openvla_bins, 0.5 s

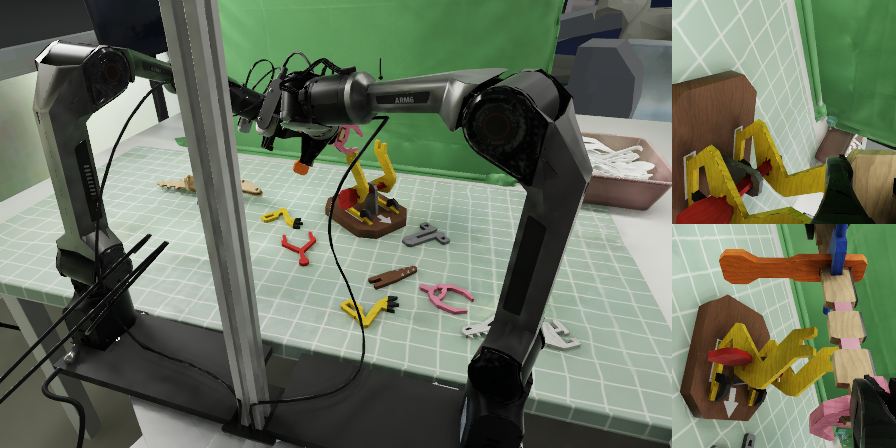R -14 -167 753, 12 -7 99, 36 -93 -11, 11. L -73 -212 949, 70 19 68, 35 -93 -11, 24. Camera 531, 0 -84 -54

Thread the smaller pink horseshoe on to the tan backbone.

127 128 129 128 127 128 0 127 128 129 128 128 128 0
